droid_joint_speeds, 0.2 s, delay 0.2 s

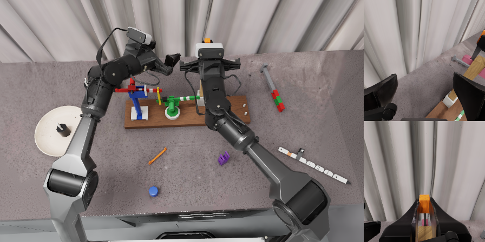R joints 39 103 -97 -89 35 91, 510 -75 308, 100 2 -5, 2 -100 0, 14. L joints -14 114 -122 -35 44 34, 532 47 259, 68 -60 -42, -64 -77 6, 89. Camera 2 9 852, 45 -1 -89, -3 -100 0

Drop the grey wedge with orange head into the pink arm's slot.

[0.00, 0.01, 0.05, -0.09, 0.00, 0.11, 1.00, 0.00, 0.00, 0.00, 0.00, 0.00, 0.00, 0.10]
